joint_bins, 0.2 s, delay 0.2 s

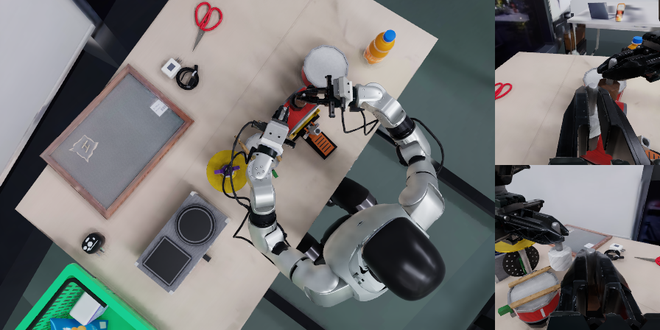R joints -26 -39 -4 -3 44 26 41, 371 -123 223, 66 75 -1, 75 -66 -3, 8. L joints -55 19 -16 -1 -29 50 -31, 372 -66 233, 44 -88 -18, -90 -44 -1, 9. Camera 257 149 1194, 7 -6 -100, -66 -75 0

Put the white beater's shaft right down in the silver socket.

128 128 127 127 128 129 128 0 127 127 128 130 129 127 128 0
